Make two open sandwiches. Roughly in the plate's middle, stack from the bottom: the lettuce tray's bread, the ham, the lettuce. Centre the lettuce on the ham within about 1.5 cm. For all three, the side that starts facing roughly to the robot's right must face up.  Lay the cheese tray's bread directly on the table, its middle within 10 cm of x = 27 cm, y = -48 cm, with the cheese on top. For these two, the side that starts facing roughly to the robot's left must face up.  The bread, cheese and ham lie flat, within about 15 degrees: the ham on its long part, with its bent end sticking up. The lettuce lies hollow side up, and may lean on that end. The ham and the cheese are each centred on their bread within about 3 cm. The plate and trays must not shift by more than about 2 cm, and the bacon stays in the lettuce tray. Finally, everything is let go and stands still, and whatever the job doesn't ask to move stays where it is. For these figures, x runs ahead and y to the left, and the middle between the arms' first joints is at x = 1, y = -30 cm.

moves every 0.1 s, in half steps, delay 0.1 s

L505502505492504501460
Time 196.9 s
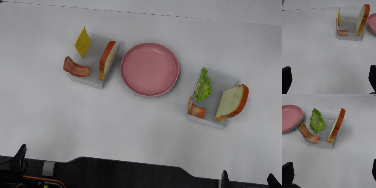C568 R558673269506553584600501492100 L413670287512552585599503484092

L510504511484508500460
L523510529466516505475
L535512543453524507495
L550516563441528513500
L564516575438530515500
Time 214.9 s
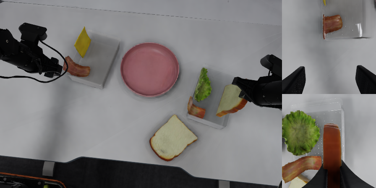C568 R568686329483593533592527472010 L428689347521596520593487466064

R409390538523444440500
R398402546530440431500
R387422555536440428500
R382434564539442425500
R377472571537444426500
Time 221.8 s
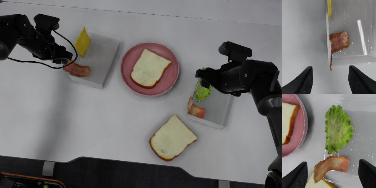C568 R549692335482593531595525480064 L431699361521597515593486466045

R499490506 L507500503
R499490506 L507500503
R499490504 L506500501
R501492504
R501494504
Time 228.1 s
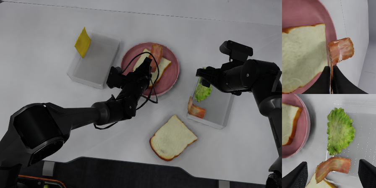C568 R549691336481593532595526481064 L501711358533550580531414541002

L502528498498496500499
L502526498
L502524498
L500516500
L500506500
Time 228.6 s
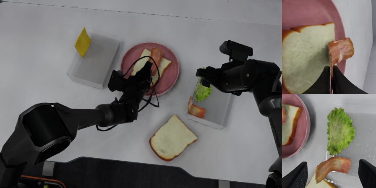C568 R549691336481593532595526481064 L501716358531551580531415542002

hold
hold
hold
R500500500500500500484 L497500490500498498540
R500500500500500500484 L491500481500498498540
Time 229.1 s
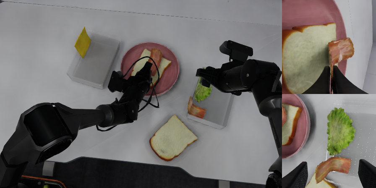C568 R549691336481593532595526481057 L501716358531550581530414542012

R500500500500500500492 L483500470500498500535
L479496465498500500515
L481482466
L481472468
L472442476499506504500
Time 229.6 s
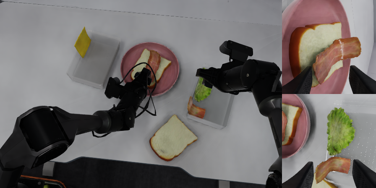C568 R549691336481593532595526481049 L499715352531551580531415542047

L461418482497510509500
L420424508494534527500
L384444533489556546500
L358466549491572562500
L355472548494580570500
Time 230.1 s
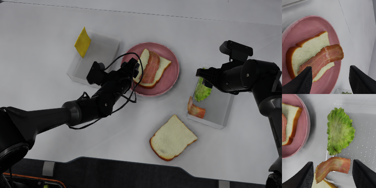C568 R549690336481593532595526481049 L483700356539560570555424535047

L362476539497580573500
L372472537499580575500
R499510510498500500500 L378470534497578577500
R497518519496500499500 L378470534495576578500
R493540537492498499500 L383478530491568576500
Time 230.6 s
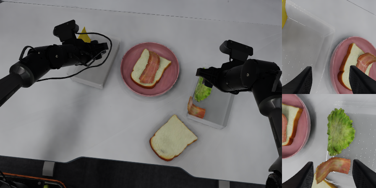C568 R549691338481593533595526481049 L455691368534582546594469487047

R492562552486498498500 L390490524489560572500
R493562548486498498500 L415498515488544556500
R493552535490498499500 L438500507488530540500
R494534517492498499500 L465504497489516522500
R497522505 L481506495491506509500
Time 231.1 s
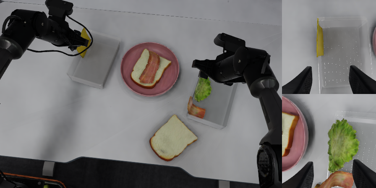C568 R548699346481594528595525480049 L442689372517592536593497463047

R498514500 L489506494494502503500
R498512498 L491506493
R497514496 L493504493
R497514496 L493504493
R497512494 L493504493
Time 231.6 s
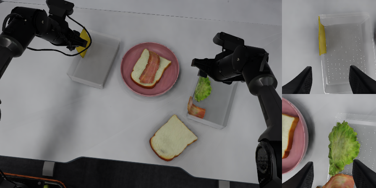C568 R548699346481594527595525480049 L441690372516592535593498462047

R499508496 L495504495
R500504498 L497502496
hold
hold
hold
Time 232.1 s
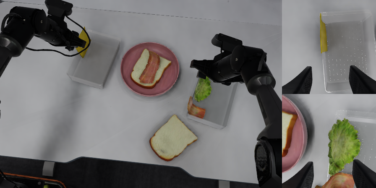C568 R547700346481595526595524480049 L441690371516593534593497462047

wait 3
R499514504
R495530507
R490548514
R489560518
R488556516
R490548512
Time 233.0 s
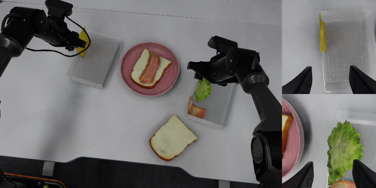C568 R546710348482595525595523480049 L441690371516593534593497462047

R493528507
R497514505
R498506502
R498504500
R498504500
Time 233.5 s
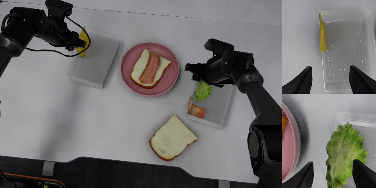C568 R546712349482595525595523480049 L441690371516593534593497462047

R498504500
R498504500
hold
R500502498500500500460
R500502498500500500460
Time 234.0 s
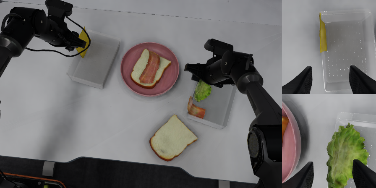C568 R545712349481595526595524480034 L441690371516593534593497462047

R500500500500500500467
R500498500500500500486
R500498500500500500494
R500498500500500500495
R500500500500500500495
